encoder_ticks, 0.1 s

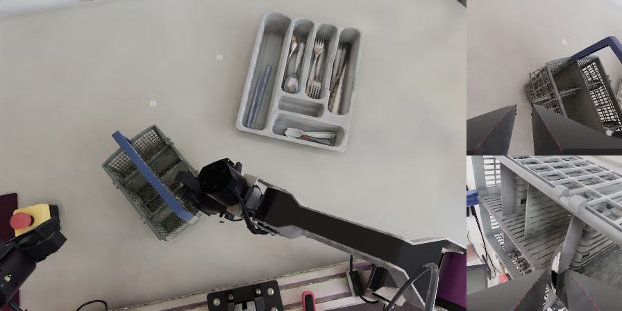R joints 52 99 54 6 -14 95, 253 91 123, 28 72 -63, -46 -48 -75, 15. L joints 25 50 49 -56 25 0, 231 310 222, 63 -18 -76, 15 -93 34, 15. Camera 147 -1 762, 26 -5 -96, -19 -98 0
2643,3180,2658,2121,1887,3125,15,2328,2616,2607,1407,2338,2047,15

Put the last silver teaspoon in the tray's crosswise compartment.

2644,3180,2661,2121,1887,3126,14,2328,2616,2607,1407,2338,2047,17
